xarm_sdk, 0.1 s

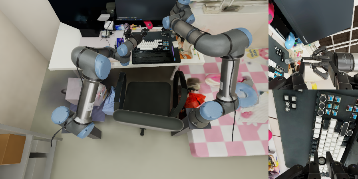R 752 -264 175, 12 32 -94, -99 -7 -15, 15. L 656 -109 251, 75 -64 -16, -6 -32 95, 42. Camera -249 6 1101, 42 0 -91, -3 -100 -1
right.set_servo_cartesian([751.9, -264.4, 174.5, -171.2, 17.6, -83.0])
right.set_gripper_position(150)
left.set_servo_cartesian([655.6, -109.4, 251.0, 99.7, -16.2, 46.9])
left.set_gripper_position(403)

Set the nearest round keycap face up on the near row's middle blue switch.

right.set_servo_cartesian([727.2, -264.7, 201.4, -170.2, 34.8, -84.4])
right.set_gripper_position(0)
left.set_servo_cartesian([678.7, -167.9, 230.5, 93.8, -12.2, 49.8])
left.set_gripper_position(402)
